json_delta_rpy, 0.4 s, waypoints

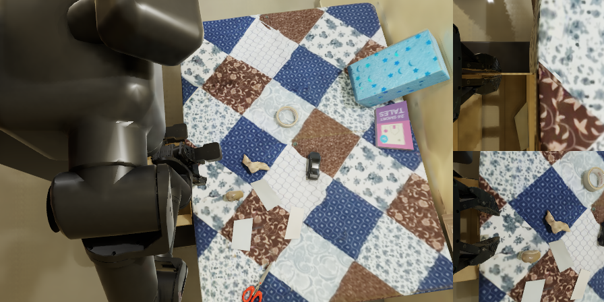R 94 -50 61, 30 1 -95, 3 -100 0, 48. L -50 83 -92, 10 1 -99, 1 -100 -1, 3. Camera 144 -295 1120, 3 28 -96, 99 -12 0

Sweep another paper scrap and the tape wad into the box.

{"right": {"position": {"x": 66.0, "y": -20.5, "z": 0.2}, "rotation": {"roll": 0.0, "pitch": -2.3, "yaw": 1.5}}, "left": {"position": {"x": -3.3, "y": -25.7, "z": -0.1}, "rotation": {"roll": -0.3, "pitch": 0.3, "yaw": -0.5}, "grip": 0.00}}
